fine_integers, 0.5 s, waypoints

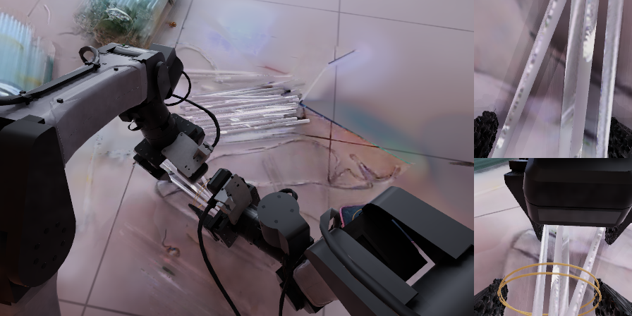R 298 33 35, 57 75 -33, 79 -61 -1, 61. L 372 85 14, -17 -19 -97, -74 67 0, 76. Camera 122 -7 581, 42 -3 -91, -3 -100 2
29845,3346,3470,-19890,-9693,-13996,6096,37164,8458,1354,11835,-26494,1546,7622

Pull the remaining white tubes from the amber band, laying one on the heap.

29822,3406,3477,-19897,-9694,-14044,5414,35782,9567,1375,11827,-26420,1440,860
